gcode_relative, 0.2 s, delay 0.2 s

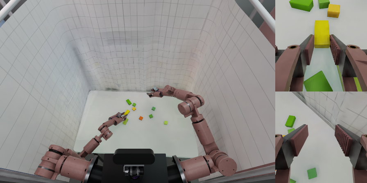R 642 -119 168, 51 49 -71, 70 -71 1, 47. L 495 109 22, 63 -44 -64, -58 -82 0, 27. Camera -132 -23 1340, 55 1 -83, 0 -100 -1

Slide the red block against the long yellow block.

T1 G91 G1 X-86.6 Y35.9 Z-57.4 A-2.5 B2.0 C8.0 S47.6
T2 G91 G1 X0.0 Y0.0 Z0.0 A0.0 B0.0 C0.0 S16.1
